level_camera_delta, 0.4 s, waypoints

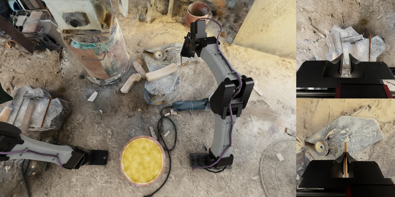R 201 615 516, -7 76 64, 96 22 -15, 6. L -659 533 209, -1 86 52, 98 12 -16, 20. Camera 704, -1 94 35, 100 1 0

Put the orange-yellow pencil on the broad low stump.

R501428475500494520494 L546459505518515508501
